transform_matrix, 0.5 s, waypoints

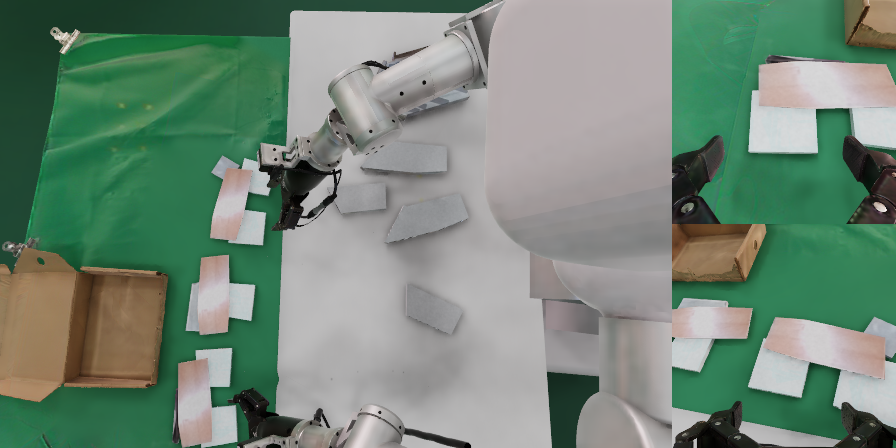R 437 -88 58, 46 29 -84, 24 -95 -19, 99. L 471 378 34, 68 14 -71, 20 -98 0, 101. Camera 279 105 990, 2 -18 -98, -100 -9 0
right matrix: 0.857 0.237 0.457 0.437 0.111 -0.952 0.285 -0.088 0.503 -0.194 -0.842 0.058; gripper: 0.099
left matrix: 0.700 0.201 0.685 0.471 0.140 -0.980 0.144 0.378 0.700 -0.005 -0.714 0.034; gripper: 0.101

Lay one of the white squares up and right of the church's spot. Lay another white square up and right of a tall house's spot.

right matrix: 0.815 0.029 0.579 0.459 0.008 -0.999 0.039 -0.051 0.579 -0.027 -0.815 0.038
left matrix: 0.700 0.202 0.685 0.471 0.142 -0.979 0.144 0.378 0.700 -0.003 -0.714 0.035; gripper: 0.100
